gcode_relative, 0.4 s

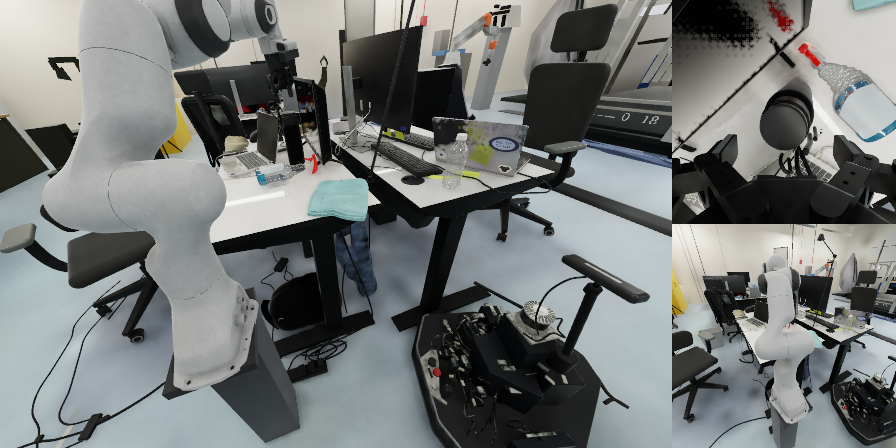R 676 -324 308, 12 -8 -99, -73 67 -14, 85. Camera -409 -209 413, 79 -20 -57, -30 -95 -8

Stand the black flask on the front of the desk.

G91 G1 X5.8 Y-8.4 Z0.4 A0.0 B-0.4 C-1.0 S84.8
